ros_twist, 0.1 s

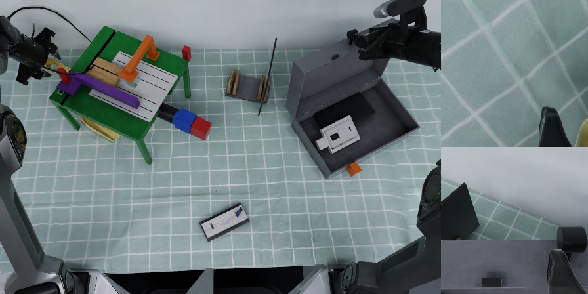R 491 -332 249, 68 34 -65, 45 -89 0, 34. L 547 414 61, 34 -6 -94, 82 -48 32, 44. Camera 0 2 847, 37 -3 -93, -1 -100 3

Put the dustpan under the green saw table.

right_twist: {linear: {x: 0.000, y: 0.000, z: 0.000}, angular: {x: 0.00, y: 0.00, z: 0.00}}
right_gripper: {position: 0.034}
left_twist: {linear: {x: 0.000, y: -0.005, z: 0.003}, angular: {x: 0.01, y: -0.03, z: -0.01}}
left_gripper: {position: 0.044}
